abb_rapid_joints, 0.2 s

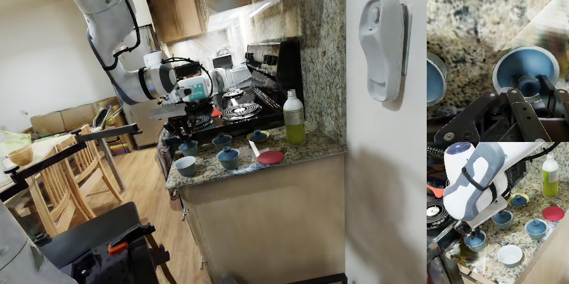R joints 22 36 21 -111 -24 150 8, 471 443 75, 7 8 -99, -76 65 0, 28. Camera 229 -386 393, 36 85 -38, 85 -47 -23
MoveAbsJ [21.7,36.2,21.3,-110.9,-24.2,149.9,7.9], vmax, fine, tool0;
g_MoveTo 28.2;

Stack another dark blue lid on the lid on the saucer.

MoveAbsJ [21.7,35.8,21.4,-111.0,-23.9,149.5,8.2], vmax, fine, tool0;
g_MoveTo 0.3;
